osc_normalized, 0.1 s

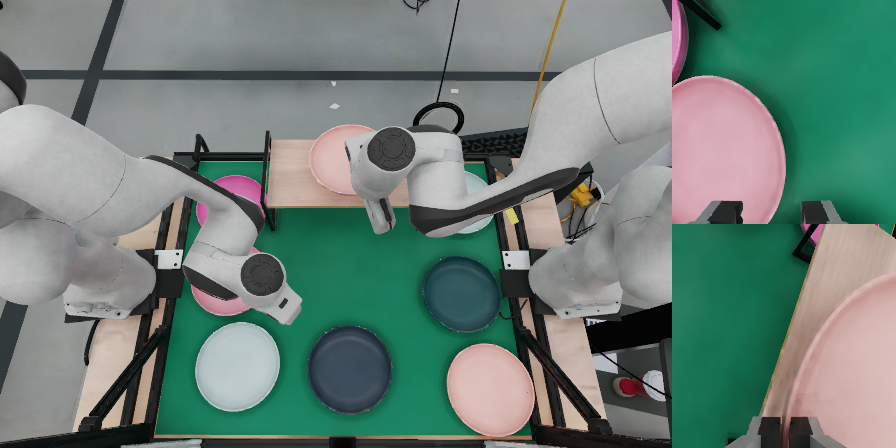R 144 -48 241, 26 7 -96, 91 32 27, 5. L -49 195 115, 13 21 -97, -56 -79 -25, 30. Camera -269 16 1007, 40 0 -92, 0 -100 0

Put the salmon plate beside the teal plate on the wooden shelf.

[0.009, 0.001, -0.019, 0.000, 0.000, 0.000, 1.00, 0.001, 0.000, -0.011, 0.004, -0.002, 0.015, 0.22]
